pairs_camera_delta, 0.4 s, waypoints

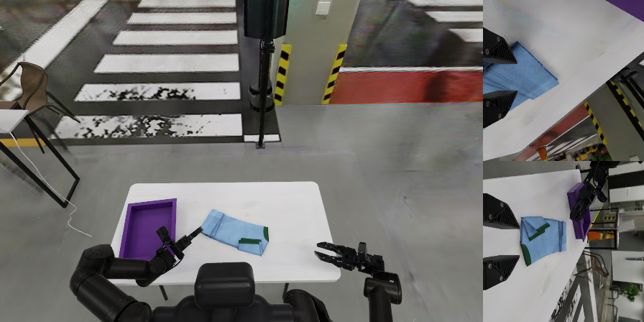R 354 408 1154, -86 -14 49, 44 -69 58, 34. L -226 370 1325, 46 -25 85, 62 -60 -51, 34. Camera 1313, 0 -65 -76

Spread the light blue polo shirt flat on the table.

R: grip=-1 | L: position x=-3 y=-20 z=-61 rotation rx=-0.7 ry=-2.0 rz=+23.0 grip=+2
